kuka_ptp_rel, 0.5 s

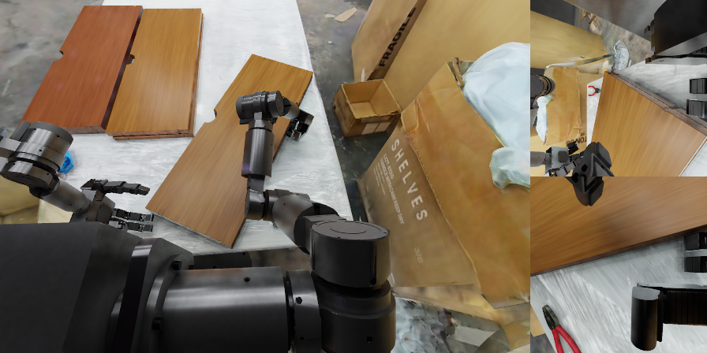R joints -61 99 99 -78 145 -69 -149, 531 -395 81, -33 50 -80, -18 80 58, 123, tips -61 -28 152, -101 -167 147, -77 -188 143, -6 -90 62. L joints -47 119 -153 99 -142 -49 -2, 243 38 117, 22 -95 -20, -45 8 -89, 123, tips -61 50 146, -93 189 127, -71 215 121, -11 105 32. Camera 27 -297 758, 44 -4 -90, -4 -100 2

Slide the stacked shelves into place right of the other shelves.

R: PTP_REL {A1 -0.19, A2 -0.28, A3 -0.64, A4 -0.31, A5 0.21, A6 -0.38, A7 0.27}
R: GRIP(124.0)
L: PTP_REL {A1 0.70, A2 -3.95, A3 2.95, A4 3.86, A5 -1.63, A6 3.44, A7 -6.27}
L: GRIP(124.2)
